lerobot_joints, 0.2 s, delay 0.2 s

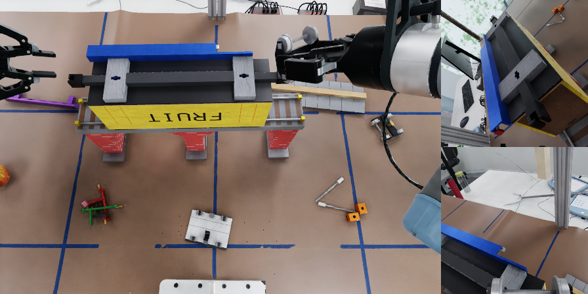R joints 43 -67 131 -71 98 46, 486 -147 427, 56 50 -66, 51 -84 -21, 77. L joints -63 -101 -99 -173 -131 34, 527 306 346, 32 -77 -55, -66 24 -71, 36. Camera 188 -17 806, 35 -1 -94, -1 -100 1
{"right_j1.pos": 43.3, "right_j2.pos": -66.6, "right_j3.pos": 130.5, "right_j4.pos": -70.8, "right_j5.pos": 97.7, "right_j6.pos": 45.8, "right_grip.pos": 87, "left_j1.pos": -62.8, "left_j2.pos": -100.7, "left_j3.pos": -99.2, "left_j4.pos": -172.6, "left_j5.pos": -131.3, "left_j6.pos": 34.1, "left_grip.pos": 41}

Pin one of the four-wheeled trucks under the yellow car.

{"right_j1.pos": 42.7, "right_j2.pos": -41.0, "right_j3.pos": 111.9, "right_j4.pos": -81.0, "right_j5.pos": 114.1, "right_j6.pos": 52.8, "right_grip.pos": 41, "left_j1.pos": -62.8, "left_j2.pos": -100.7, "left_j3.pos": -99.3, "left_j4.pos": -172.4, "left_j5.pos": -131.2, "left_j6.pos": 34.1, "left_grip.pos": 41}
